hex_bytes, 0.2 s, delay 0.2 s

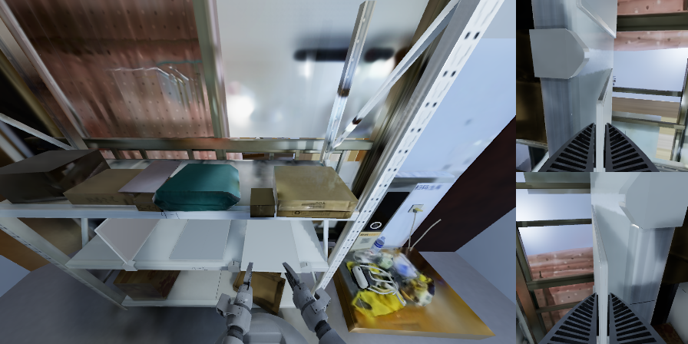R 140 791 356, -37 20 91, 0 98 -22, 12. L -31 791 357, 18 22 96, -1 -97 22, 11. Base. Camera 838, 0 54 84, 100 -1 0

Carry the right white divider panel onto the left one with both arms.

7DE7AD7CE8217F77E0FFF7FF8567C97E380D7FDFFF800800800
